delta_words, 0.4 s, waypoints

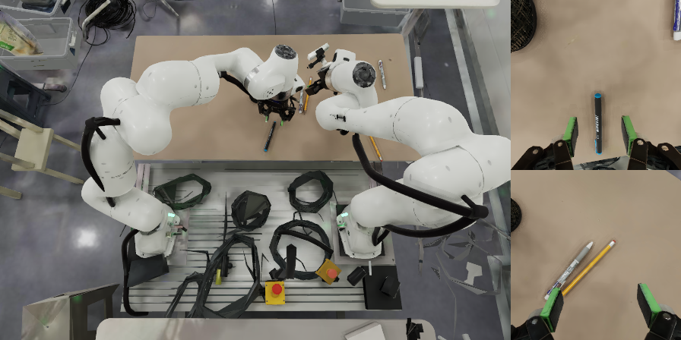R 231 1026 691, -18 84 50, 81 -16 56, 80. L 65 1103 564, -5 98 -16, 96 0 -30, 50. Camera 1150, -1 95 31, 100 1 0

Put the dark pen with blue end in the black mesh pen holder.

R right 18 down 5 near 11 tipnear 3 cw 2 tipright 1 L down 23 away 3 cw 1 close 15
